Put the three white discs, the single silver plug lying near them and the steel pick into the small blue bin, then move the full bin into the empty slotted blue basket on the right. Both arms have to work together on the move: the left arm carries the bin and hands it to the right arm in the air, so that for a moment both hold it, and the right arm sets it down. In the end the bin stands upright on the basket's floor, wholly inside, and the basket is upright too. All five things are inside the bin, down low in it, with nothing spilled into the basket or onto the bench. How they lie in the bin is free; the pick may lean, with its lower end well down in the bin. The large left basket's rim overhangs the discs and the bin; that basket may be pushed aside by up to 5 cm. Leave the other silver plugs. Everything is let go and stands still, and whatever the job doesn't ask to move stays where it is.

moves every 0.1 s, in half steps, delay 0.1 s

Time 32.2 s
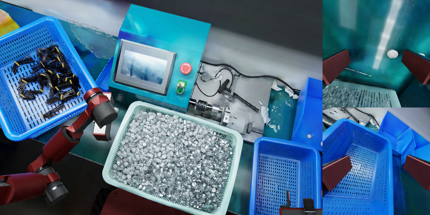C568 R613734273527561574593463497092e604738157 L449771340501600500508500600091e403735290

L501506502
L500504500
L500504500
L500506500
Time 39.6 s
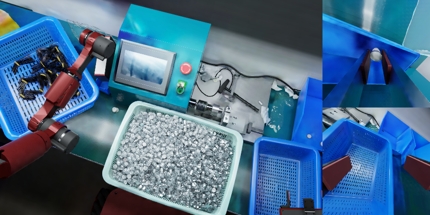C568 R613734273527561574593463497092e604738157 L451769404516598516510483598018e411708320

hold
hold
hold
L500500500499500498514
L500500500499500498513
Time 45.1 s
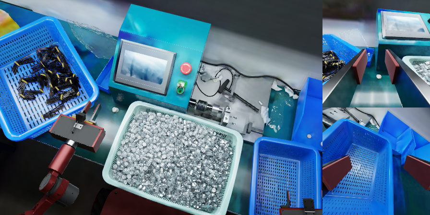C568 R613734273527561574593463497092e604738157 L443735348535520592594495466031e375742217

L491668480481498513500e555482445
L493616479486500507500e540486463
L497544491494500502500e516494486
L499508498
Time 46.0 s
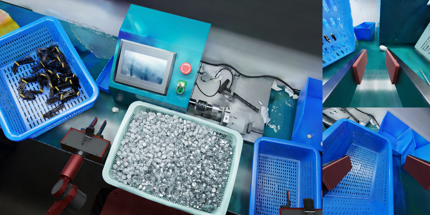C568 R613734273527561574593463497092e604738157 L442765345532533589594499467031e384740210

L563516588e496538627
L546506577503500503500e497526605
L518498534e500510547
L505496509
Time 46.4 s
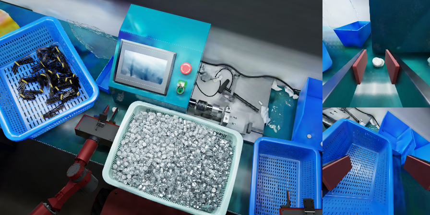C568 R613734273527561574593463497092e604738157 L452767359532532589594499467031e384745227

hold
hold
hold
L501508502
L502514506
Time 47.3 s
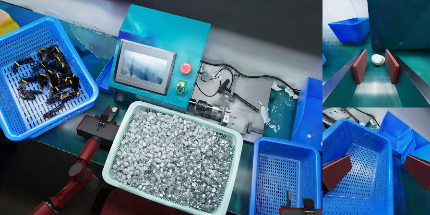C568 R613734273527561574593463497092e604738157 L452770360532533589594500467029e385746228

L501504504500500500495
L501502504500500500495
L501504502
L500506500
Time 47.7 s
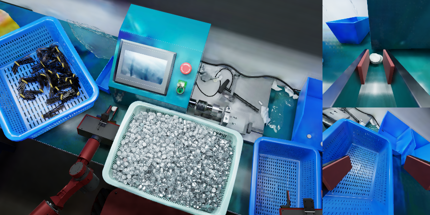C568 R613734273527561574593463497092e604738157 L452771360531533589594500467023e386746229

L502504499500500500495
L502500499500500500495
L500500500499500498495
L500500500500500500495
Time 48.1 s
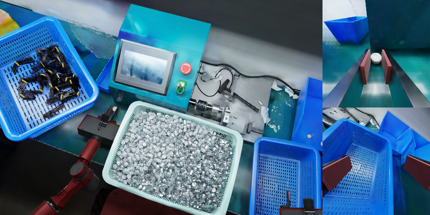C568 R613734273527561574593463497092e604738157 L453771360532533589594500466018e386746228

L500500500500500500495
L500500500500500500495
L500500500500500500495
L500496500500500500508
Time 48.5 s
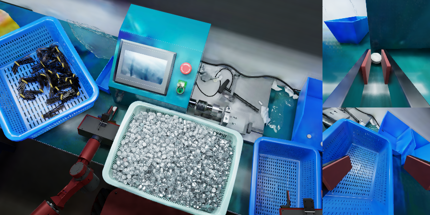C568 R613734273527561574593463497092e604738157 L453771360532533589594500466017e386746229

L500492500
L497488491
L493486481
L495488485
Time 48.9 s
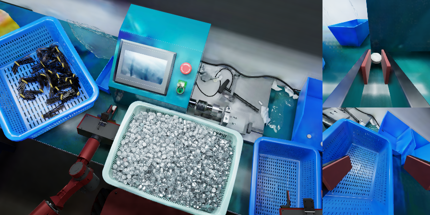C568 R613734273527561574593463497092e604738157 L452769360532532589594499467017e385746229

L497498492
hold
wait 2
L490494482e500494475
L463478443e496480423
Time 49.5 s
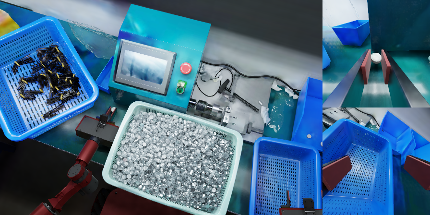C568 R613734273527561574593463497092e604738157 L451768357532532589594500467017e384744222

L440466419e494466387
L447474434e495468408
L475492471e499484460
L494498494
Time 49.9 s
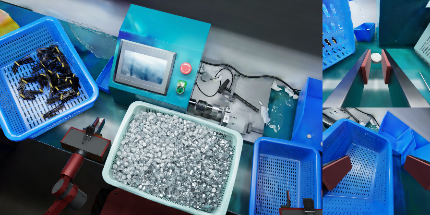C568 R613734273527561574593463497092e604738157 L441763344531533589594500467017e383740208

L500500500
hold
hold
L501498504499500498500e503500501
L501494508497496492500e501504510
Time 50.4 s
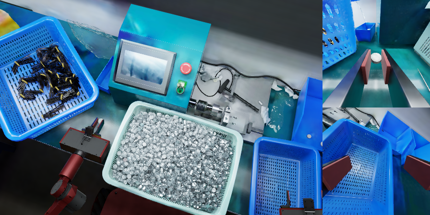C568 R613734273527561574593463497092e604738157 L441763344532533589594499467017e383740208

L502488516495492487500e498508520
L502482525491490482500e499512532
L505478532489488474500e498516543
L508474535486486471500e500518553
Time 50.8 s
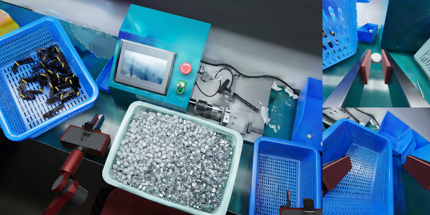C568 R613734273527561574593463497092e604738157 L441760348530534589595486473017e383741213

L513470536482484468500e500518561
L516468535480484462500e499518570
L520466533478484461500e497516577
L525466529475484460500e500514585
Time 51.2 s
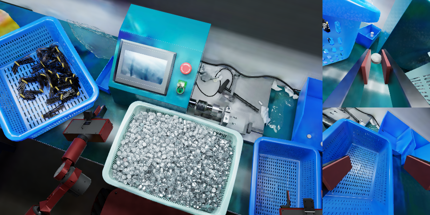C568 R613734273527561574593463497092e604738157 L445753356529541587589455492017e383745229

L528466524473484459500e500510591
L531468515470484462500e500506596
L532466508468486464500e502502601
L534470499465486468500e502496601
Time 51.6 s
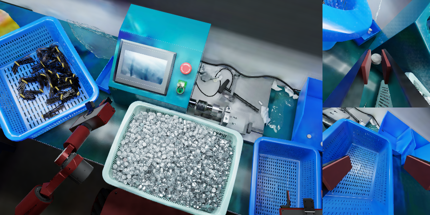C568 R613734273527561574593463497092e604738157 L451748359532550581573433513017e383747246

L528470490465486472500e502490603
L524470483466488476500e499484600
L515472476466488482500e499480600
L505474471468486488500e498474598
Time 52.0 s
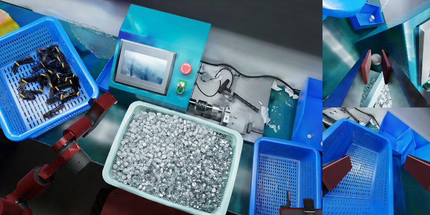C568 R613734273527561574593463497092e604738157 L456741355535566567554427543017e383744270

L496476470470486494500e499470594
L483476470472486499500e500466589
L472478469476486504500e498464584
L465478472481486507500e497462577
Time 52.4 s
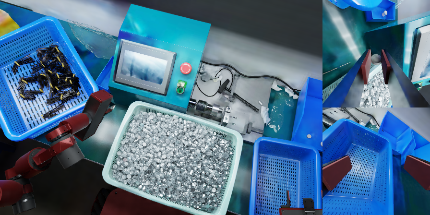C568 R613734273527561574593463497092e604738157 L454737348531577556546437562017e383739287

L458476477484484510500e497460571
L455476480487484511500e499462564
L455474486491486512500e498462556
L456478490493486511500e497468546
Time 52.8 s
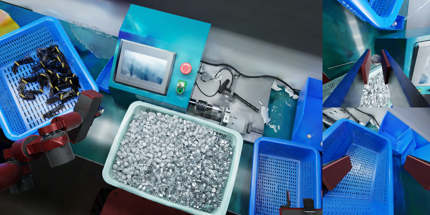C568 R613734273527561574593463497092e604738157 L445733343519585549542448574017e382731301

L459480493495488510500e499472539
L466482495499490509500e497476529
L473486497500492506500e497482522
L485492499e498490511
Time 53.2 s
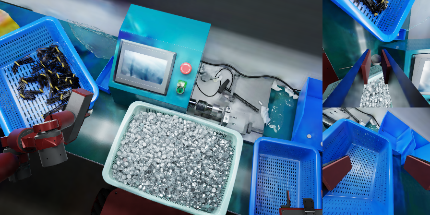C568 R613734273527561574593463497092e604738157 L437729341509587548539453579017e382725309

L494496500e499496504
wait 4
L501502504e503498503
L507502514501498502500e508496504
L511502530502496506500e513494508
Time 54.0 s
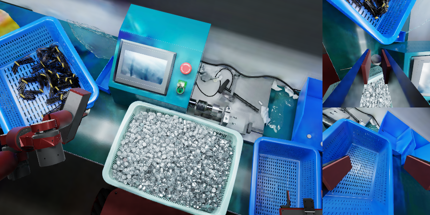C568 R613734273527561574593463497092e604738157 L435728342507588548539453580017e381724310

L516504545502494506500e517490511
L519506559499492504500e520488514
L521506571499490504500e525486517
L518508581500490506500e527482518
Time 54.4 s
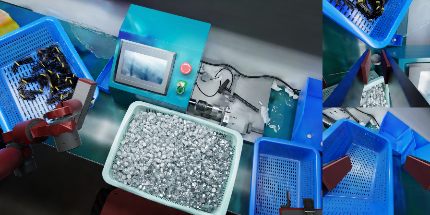C568 R613734273527561574593463497092e604738157 L439730353500587549536455581017e385722313

L516510588498490505500e530480519
L512512593493488505500e533478520
L508516595491486503500e537474521
L505520594490486501500e537474521
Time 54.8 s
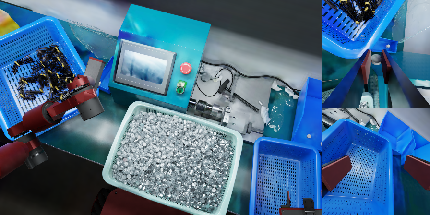C568 R613734273527561574593463497092e604738157 L441733372492589545531459586017e391717317

L500528589487488500500e536472519
L497532582484490497500e538472518
L499538575481490494500e540470518
L500544559480492492500e538468516
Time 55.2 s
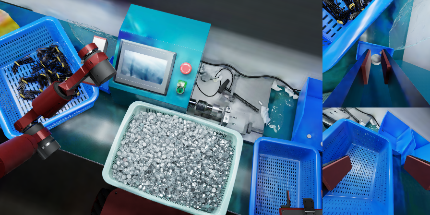C568 R613734273527561574593463497092e604738157 L441740391489593534523469592017e399712321

L503548545478494491500e537470515
L506552534478496491500e537468515
L512554521479496488500e534472511
L516550509481498488500e532472508
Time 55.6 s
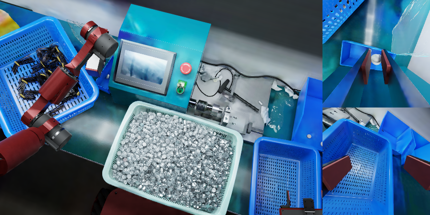C568 R613734273527561574593463497092e604738157 L441751400494598518518483597017e407705324

L520548502481500488500e530474506
L523544494483500489500e526476508
L524536489486500490500e521480505
L521528488488500491500e518482504
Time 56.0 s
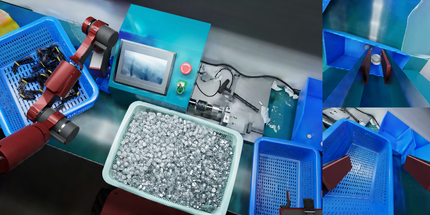C568 R613734273527561574593463497092e604738157 L445762400503600504516496599017e413700326

L518518491492500494500e513488502
L511512494494500496500e507492502
L504504499e502500499
hold
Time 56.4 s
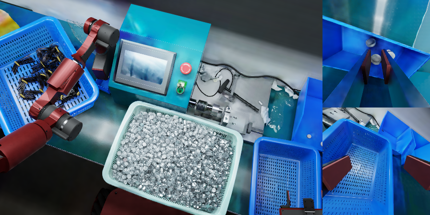C568 R613734273527561574593463497092e604738157 L448765398507600498516501599017e416697326

hold
hold
hold
L500500500500502500517
L502500499500502500517
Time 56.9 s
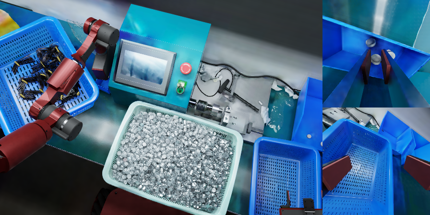C568 R613734273527561574593463497092e604738157 L448765398507600498516501599023e416697326

hold
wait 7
L498498501e499506496
L501494502504500499500e496510495
L501488504506502500500e495516491
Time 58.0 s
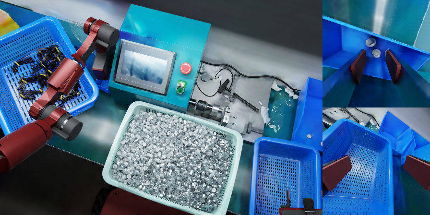C568 R613734273527561574593463497092e604738157 L449765399508600499517500599034e415697326

L499484503508502499500e493518492
L499478504509504497500e490524489
L501476502509504497500e487524488
L500468500514504497500e486530484
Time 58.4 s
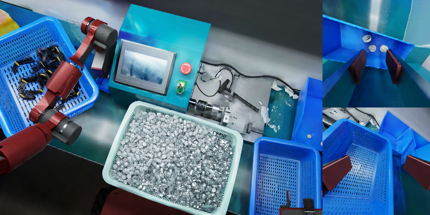C568 R613734273527561574593463497092e604738157 L450760400510599506519493598034e414702324

L499464496516506497500e483534481
L501460491515508495500e482534479
L498458484515508495500e481536477
L496456476517508494500e478540474
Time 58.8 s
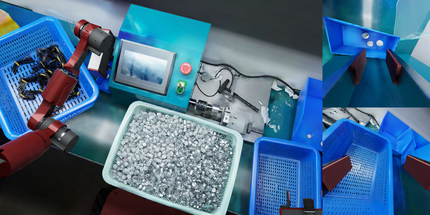C568 R613734273527561574593463497092e604738157 L450751399514598517523480595034e410708320

L496454470519510493500e477540472
L494454464518510496500e477538470
L493454456517510494500e479538469
L491452450519510493500e475538466
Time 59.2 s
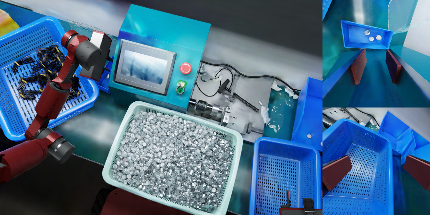C568 R613734273527561574593463497092e604738157 L450740392520594529529466590034e406717314

L487456445517510494500e475536466
L486454441516510492500e475534466
L484458438516510492500e475532466
L482462436514510493500e477530466
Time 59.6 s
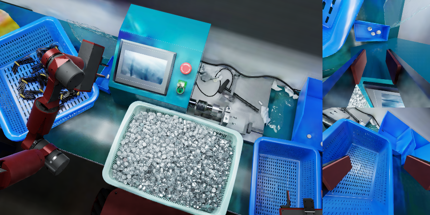C568 R613734273527561574593463497092e604738157 L447729380528588539533453582034e401724307

L480466437514508493500e478528467
L481470439513508493500e479524469
L480472443510508492500e482520472
L482476449510506492500e485518476
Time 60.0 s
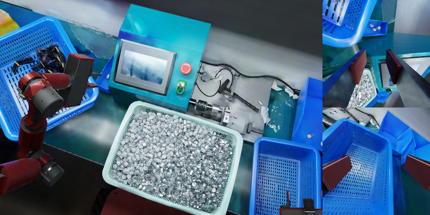C568 R613734273527561574593463497092e604738157 L443721366536581546535442574034e396730301

L482482455509506495500e486516479
L486486465505504496500e488510485
L489490474503502497500e492506490
L493494486e495504493
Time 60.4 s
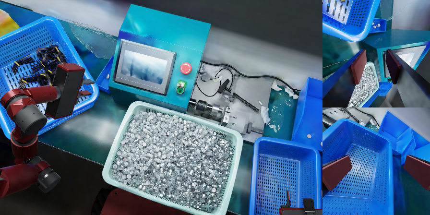C568 R613734273527561574593463497092e604738157 L440717357541577549536437569034e394733297

L496498495e499502496
hold
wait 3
L500502500503502501500e497502497
L504508501503504501500e496506489
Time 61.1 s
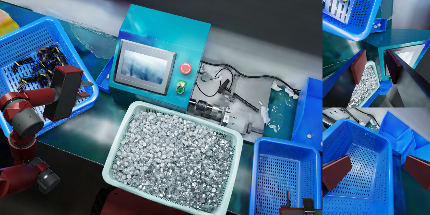C568 R613734273527561574593463497092e604738157 L439717356541577549536436568034e393733296

L508514499504508501500e495512480
L512522498507512502500e494518470
L514530497510514503500e491522461
L516534497512518504500e488524453
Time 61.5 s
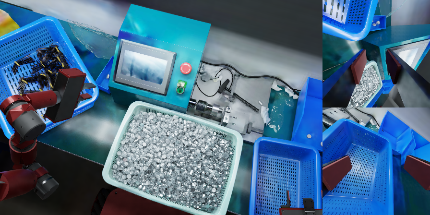C568 R613734273527561574593463497092e604738157 L441720356544575550541434563034e392736291

L517540494515520505500e487526445
L519544493515520507500e486526437
L518548490518522509500e484526431
L516552486522524509500e480526420
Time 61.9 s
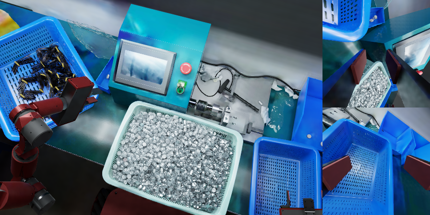C568 R613734273527561574593463497092e604738157 L445729355548571551553430547034e389741279

L514556485522524509500e478524412
L510556481523524511500e480520412
L507556476526524514500e478516406
L503556473529524515500e476510400
